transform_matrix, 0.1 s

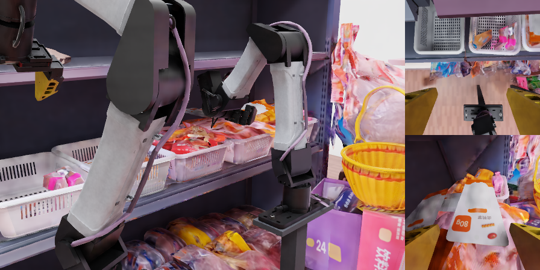R 373 -452 174, 31 -93 -20, -94 -27 -18, 93. L 190 292 319, 49 1 -87, -2 -100 -2, 94. Camera -482 489 412, 71 -66 -25, -68 -73 0
right matrix: -0.111 -0.945 0.309 0.373 -0.248 -0.274 -0.929 -0.452 0.962 -0.180 -0.204 0.174; gripper: 0.093
left matrix: 0.873 -0.015 0.488 0.190 -0.023 -1.000 0.010 0.292 0.488 -0.020 -0.873 0.319; gripper: 0.094

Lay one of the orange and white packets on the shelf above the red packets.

right matrix: -0.105 -0.954 0.281 0.367 -0.265 -0.245 -0.933 -0.465 0.959 -0.172 -0.227 0.164; gripper: 0.089
left matrix: 0.872 -0.016 0.488 0.190 -0.023 -1.000 0.010 0.292 0.488 -0.020 -0.873 0.319
